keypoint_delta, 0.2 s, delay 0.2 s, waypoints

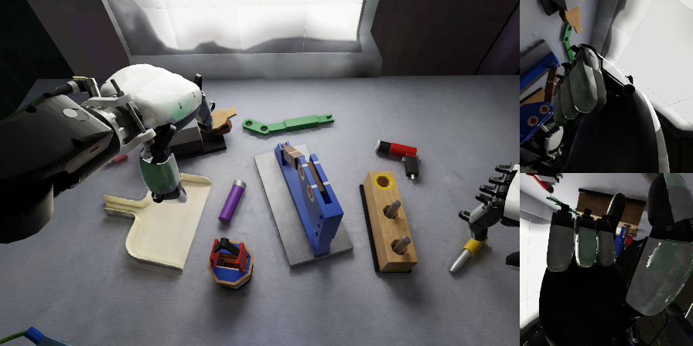R 324 446 169, -51 76 -42, 64 1 -77, 33, tips 47 101 70, 48 43 73, 23 73 8, 36 71 -7, 49 71 -22. L -117 351 272, 43 90 3, 26 -15 95, 95, tips 20 -133 77, 22 -11 83, 18 -73 13, 35 -70 1, 50 -70 -13. Camera 500, -3 82 57, 100 4 0

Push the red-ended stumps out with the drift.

R510506517487490496496490488t500498500i500501500
